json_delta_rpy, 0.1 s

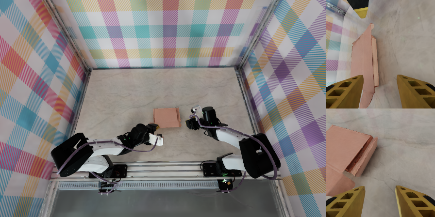R 281 -161 56, 56 47 -68, 50 -85 -17, 43. L 204 39 68, 50 -65 -57, -72 5 -69, 49. Camera -162 0 963, 50 0 -86, -1 -100 -1

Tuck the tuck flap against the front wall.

{"right": {"position": {"x": 1.3, "y": -0.3, "z": 0.9}, "rotation": {"roll": -0.4, "pitch": 0.6, "yaw": -2.4}, "grip": 0.51}, "left": {"position": {"x": 1.4, "y": -1.1, "z": -4.6}, "rotation": {"roll": 0.7, "pitch": -0.9, "yaw": 0.1}, "grip": 0.48}}
